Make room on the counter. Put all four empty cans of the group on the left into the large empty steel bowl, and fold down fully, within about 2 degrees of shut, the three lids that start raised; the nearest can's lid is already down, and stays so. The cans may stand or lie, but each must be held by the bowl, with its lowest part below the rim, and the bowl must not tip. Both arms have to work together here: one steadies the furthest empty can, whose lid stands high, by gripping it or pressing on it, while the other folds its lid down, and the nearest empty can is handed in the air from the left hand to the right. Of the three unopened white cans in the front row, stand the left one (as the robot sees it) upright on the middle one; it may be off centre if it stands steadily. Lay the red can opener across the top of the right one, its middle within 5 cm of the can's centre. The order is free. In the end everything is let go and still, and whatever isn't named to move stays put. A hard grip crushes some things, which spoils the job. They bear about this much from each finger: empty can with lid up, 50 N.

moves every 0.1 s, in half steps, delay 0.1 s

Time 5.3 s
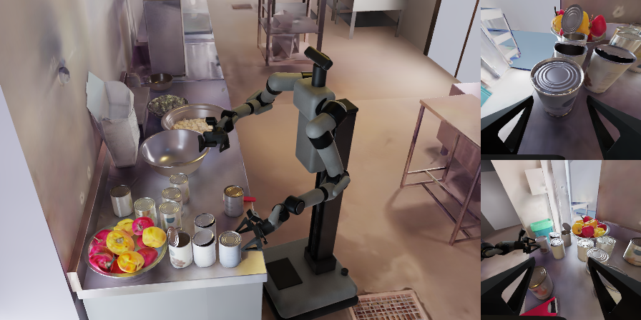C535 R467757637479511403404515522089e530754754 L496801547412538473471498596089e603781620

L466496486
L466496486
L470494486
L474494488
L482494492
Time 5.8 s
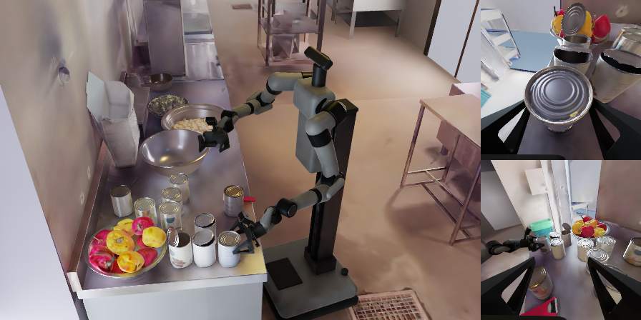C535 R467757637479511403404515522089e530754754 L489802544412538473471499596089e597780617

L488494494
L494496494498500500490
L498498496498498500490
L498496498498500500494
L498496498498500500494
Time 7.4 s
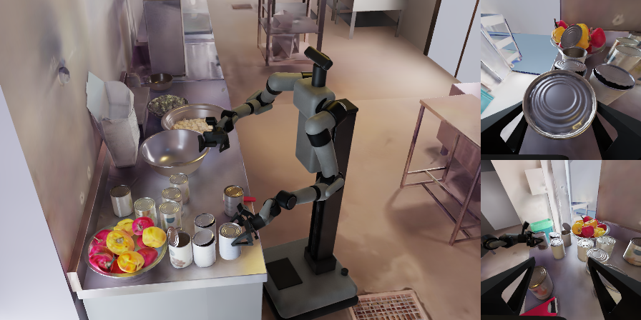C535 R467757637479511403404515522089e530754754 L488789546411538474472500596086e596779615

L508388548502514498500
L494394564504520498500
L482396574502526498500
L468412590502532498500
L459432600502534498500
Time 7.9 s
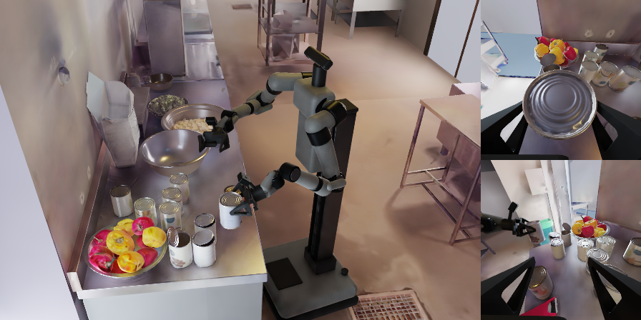C535 R467757637479511403404515522089e530754754 L488764561409541490487497599086e595776609

L447456612506538496500
L445462614506540496500e468464448
L445464612504538496500e462458446
L447470602502536494500
L445470602504536494500
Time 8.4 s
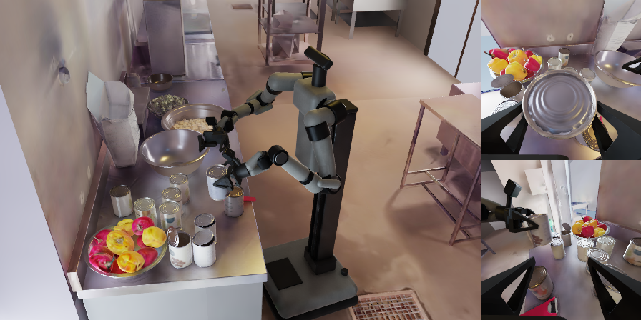C535 R467757637479511403404515522089e530754754 L474754590412543522520492598086e587769599

L445468604506536494500
L449466604506536496500
L451468598504534496500
L464472576504528498500e452454480
L474472552504520500500e466462484
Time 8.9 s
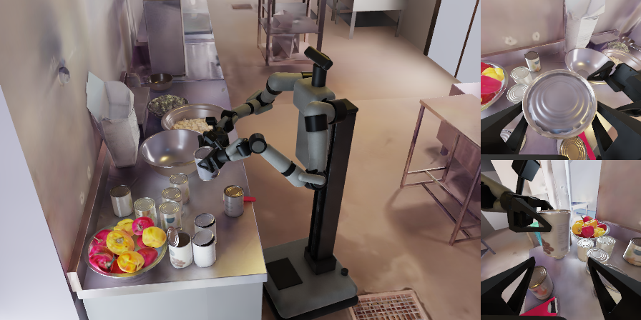C535 R467757637479511403404515522089e530754754 L461749616426547548548487587086e573759593

L488486520502508500500
L496496506
hold
hold
hold
hold
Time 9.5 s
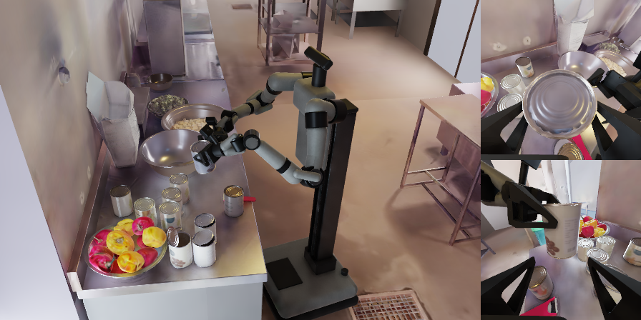C535 R467757637479511403404515522089e530754754 L459746620429546553553486584086e569755591

hold
hold
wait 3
R496500482
R492500464
R488494450
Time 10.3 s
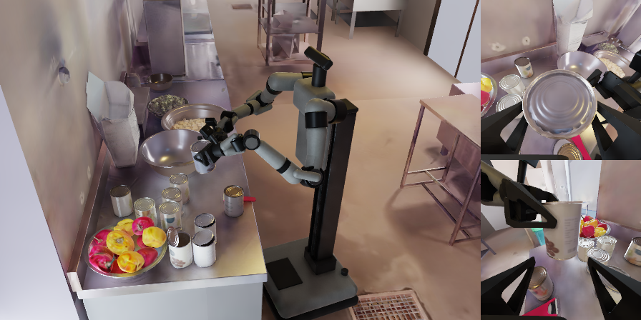C535 R466757635480511403404516522089e529754753 L459746620429546553553486583086e569755591

R486492450
R490494458
R492498466
R492502470
R492502470
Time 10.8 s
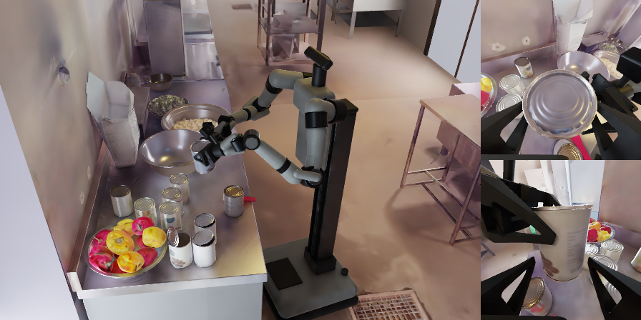C535 R464757625480510403404516522089e525757744 L459746620429545553553486583086e569755591

R494500470
R494500470
R494502474
R494502478
R496500484
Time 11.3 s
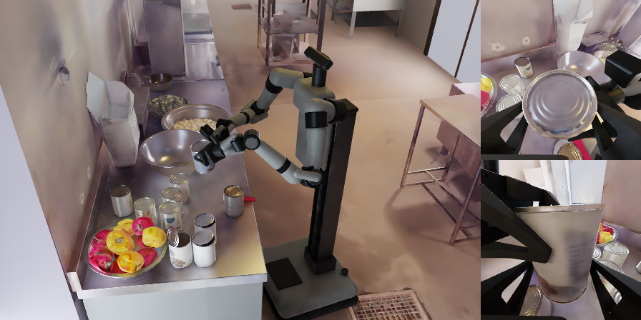C535 R463758619479510403404516522089e523758738 L459746620429545553553486583086e569755591

R498500488
R500500494500500502490
R500502496500500502490
R502502498500500500493
R502502498502500500494
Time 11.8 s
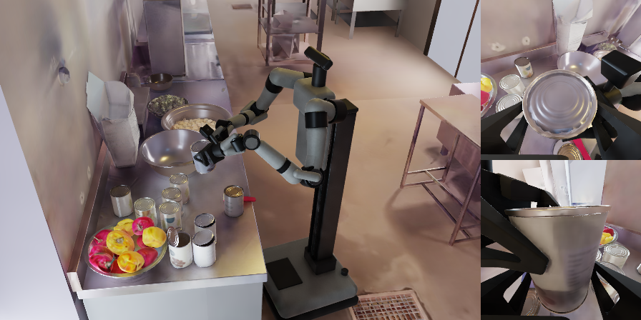C535 R462758617479510403404515522086e522758736 L459746620429545554553486583086e569755591

R502502498500500500494
R502502498500500500504
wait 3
L502502498500500500514
L504500498
L518500488
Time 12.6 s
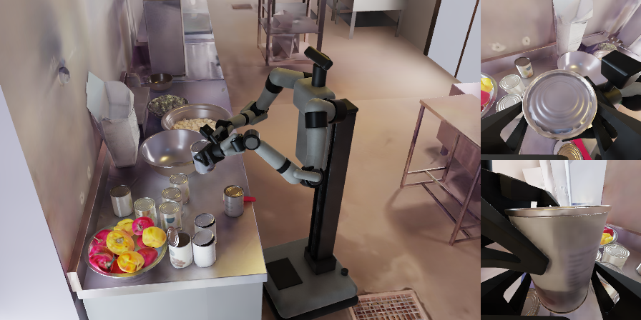C535 R462758617479510403404515522086e522759736 L459746620429546553553486583087e569755591

L532498480
L548500468
L558508464
R490502522512500500500 L558518448498486492460e558510486
R480506542522500500500 L556532436496474490460e556520496
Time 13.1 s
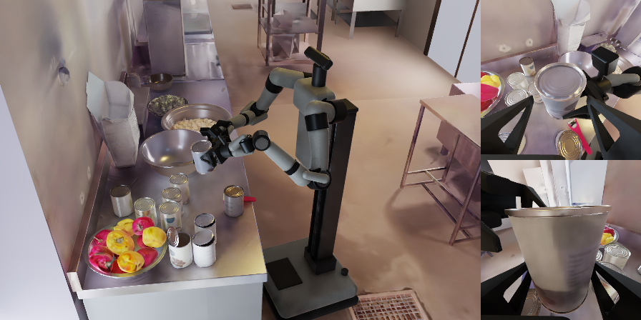C535 R462759617480512403404515522086e521757737 L468743613427544552552487584082e576757589

R462500576536500502500 L530548436496460490460
R453496594544498502500 L504558442496452488460
R449498604550498502500 L492554452498452490462e484544552
R451500606552496500500 L492546450496452490478e480538550
R451498606552496500500 L494552452498452488500
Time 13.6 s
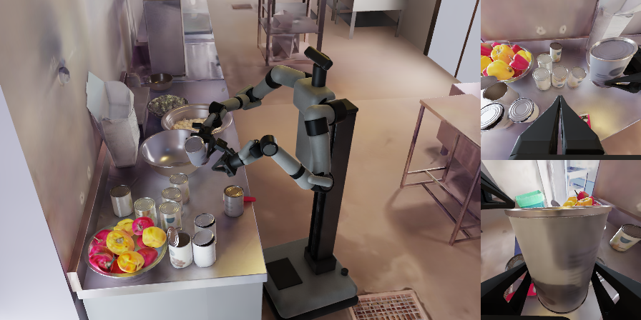C535 R453763638480547414404507526086e516742747 L472753597417553519516489598000e579765596

R447498610552498500500e480414520 L492556452498450490500
R449500608554498502500e484420512 L492556448496450490500
R451504606552498500500 L494556450498450488500
R449500608552498500500 L494554448498450488500
R445494610552500502500 L494554452498450490500
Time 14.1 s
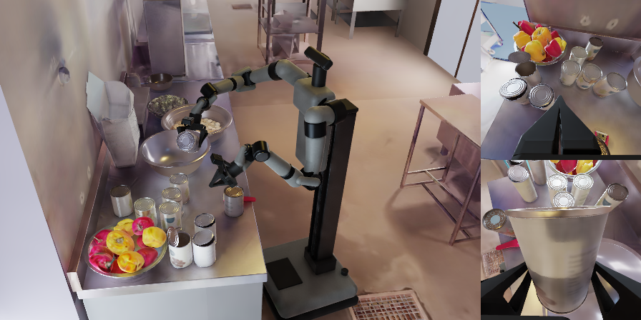C535 R441766665483581444403497525086e511721750 L469765583422559481471493596000e570772612

R447490608552500502500 L496550452496452490500
R449490606552500500500 L496550458498454490500
R449506602550500500500 L496536470500466494500
R452520592548498500500 L498528484500478496500
R466562564532496498500 L500516490500488496500
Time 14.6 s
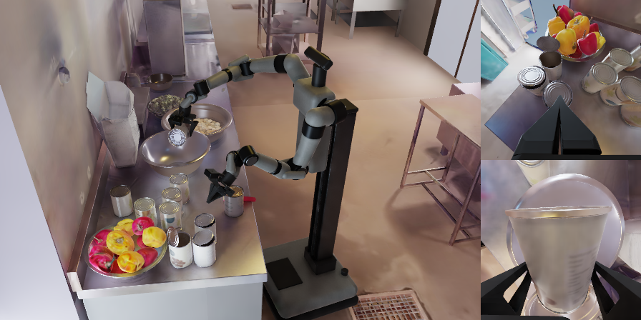C535 R428770696483598489403485521086e508707746 L468774572438563453439499579000e560773629

R478592536518496498500e488554482 L504514498
R492620516508496498500e492580488 L506506498
R504638506 L506504496e494498524
R504618504 L506504496e492498528
R498588502 L502506506
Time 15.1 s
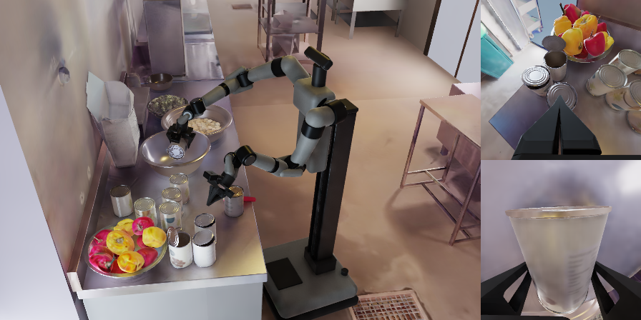C535 R425796704485599502403484517086e506718740 L468776571441564450436500576000e557772633

R494552498 L502506502
R496534496 L504504498
R496528496 L504502498e492498526
R494526496 L504500498e490496528
R498518496 L496500506
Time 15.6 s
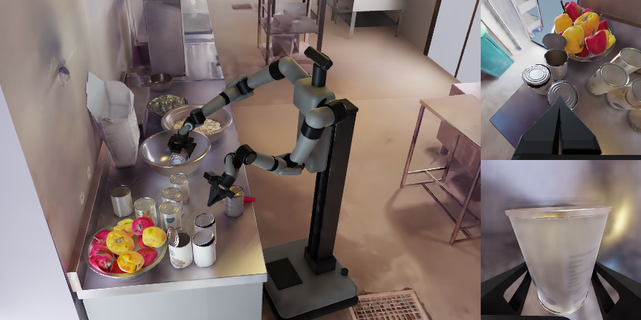C535 R424808705484599502403484517086e506726737 L468776571442564450435501576000e556771636

R498506496
R494496498
R494494500
R494494500
R494494498
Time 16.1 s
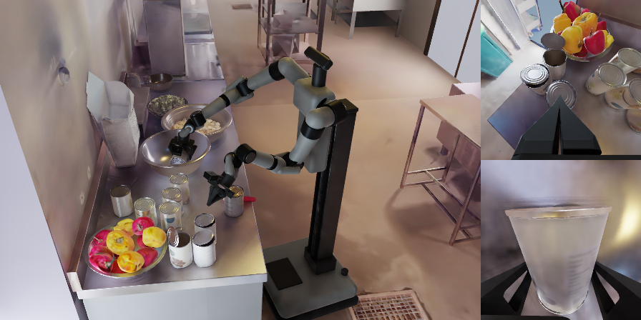C535 R425811705485599502403485517086e506728736 L468776571441564451436500577000e556771637

R494494500
R496496500
R498496500
hold
hold
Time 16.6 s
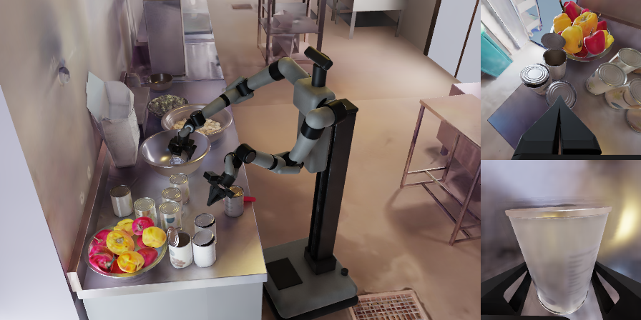C535 R424810704485599501403485517086e506728736 L468776571441564451436500576000e555771638

hold
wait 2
R500500500500502500514 L492518494
R500500500500502500505 L484536488
R500498500 L484548486
R502498500 L486548484
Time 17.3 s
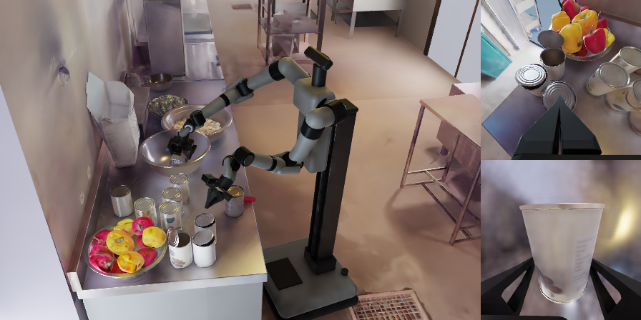C535 R424810704484599501403484517089e506727737 L466780570441564451436500577000e555771638

R504488500 L490540492e494498520
R506474500 L498534496e496498524
R508464502 L500530498
R512464502 L502534496
R518444500 L506536494
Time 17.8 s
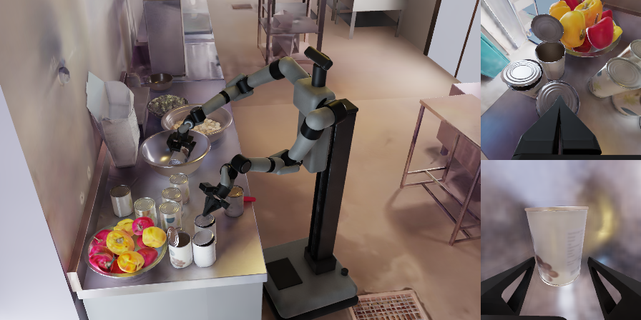C535 R424804704482598502403482517089e506724739 L463789569441564451436500577000e555771641

R520420498498500496500 L504534496
R510392490494500492500 L502522498
R502382486494500488500 L504512498
R502384480494500486500 L504510498
R502392476492500486500e496456490 L504510498
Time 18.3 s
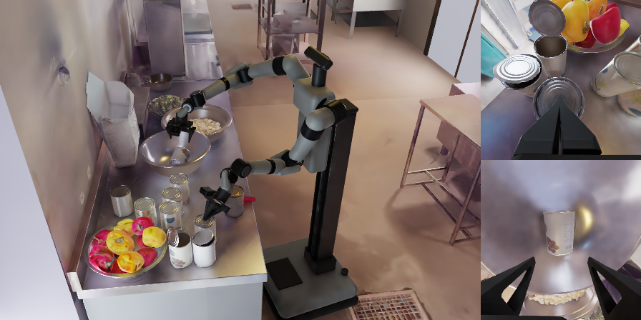C535 R425780701487599498402488517089e506712742 L464793568441564450436501577000e556771641

R504424484494500488500e496472490 L504510498
R502450486496500492500 L504510498e498498510
R506480492500500494500 L504508500e498498510
R506498496 L504508502
R508508498 L504508500
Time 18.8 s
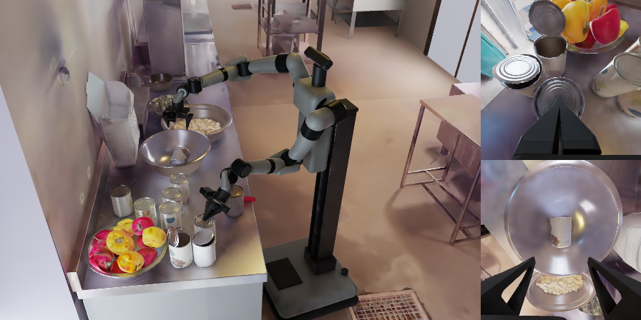C535 R425764698493600494402494518089e505704740 L463793568441563451436500577000e555771642

R508508500 L504506500
R506508500 L504506500
R508508500 L504506500
R504506500 L504506500
R504504500 L504506500
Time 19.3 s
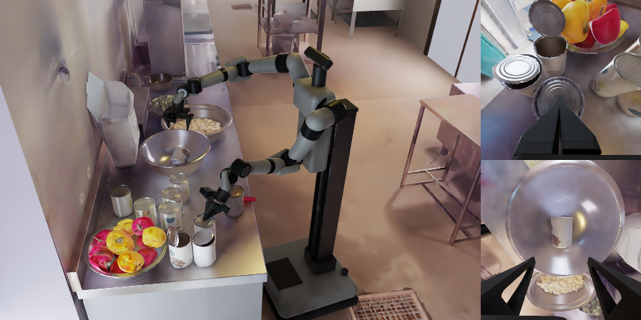C535 R425764698494600494402495518089e505704740 L463793568441563451436500577000e555771642

L504506500
L502506500
L504506500
L504506500
L504484502
L506462502
L514458512494500506540
L516456520486502516540
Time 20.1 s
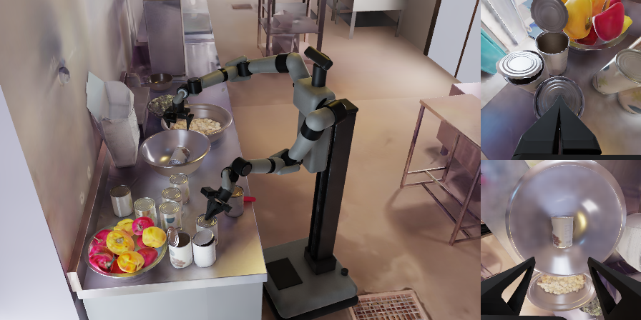C535 R426764698494600494402495518089e505704740 L465792569442565451435500576005e556771643

L530478524484500520540
L528496508488498510540
L510496502496498502540
L494476496496500504531
L490470496496500506514
